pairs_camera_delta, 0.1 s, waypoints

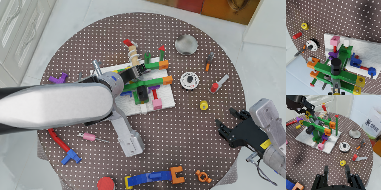R 197 57 919, -52 -45 73, 79 -58 20, 37. L -32 -56 974, 26 -25 93, -89 32 33, 22. Camera 1075, 0 -32 -95

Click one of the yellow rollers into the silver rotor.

R: position x=+0 y=+0 z=+0 rotation rx=-0.1 ry=+0.1 rz=+0.2 grip=+1 | L: position x=+0 y=-1 z=+0 rotation rx=-0.1 ry=+0.2 rz=+0.3 grip=-22
